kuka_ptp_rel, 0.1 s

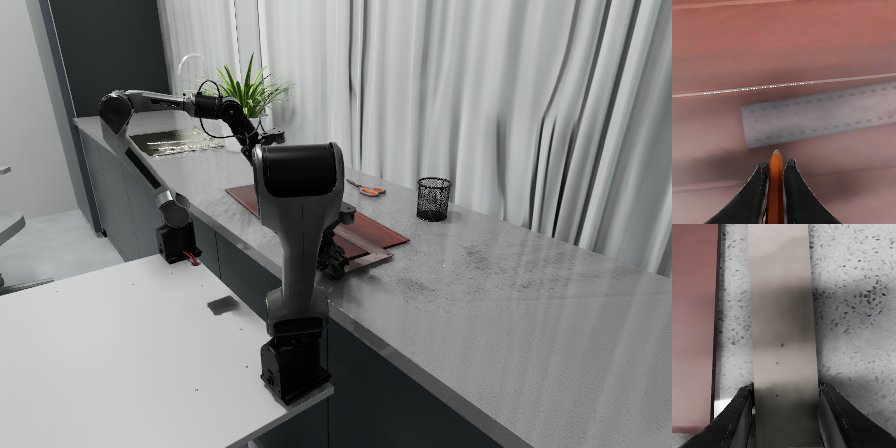R joints 61 59 -30 -29 57 78, 154 -187 14, 46 -4 -89, -5 -100 1, 32. L joints -22 63 -49 3 52 -11, 255 214 86, 52 -12 -84, -21 -98 1, 7. Camera -288 -780 430, 55 73 -39, 80 -60 0

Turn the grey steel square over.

R: PTP_REL {A1 -4.58, A2 1.55, A3 -1.01, A4 0.40, A5 -2.05, A6 -3.85}
R: GRIP(0.0)
L: PTP_REL {A1 0.19, A2 -0.02, A3 -0.16, A4 -0.32, A5 -0.06, A6 0.31}
L: GRIP(0.0)
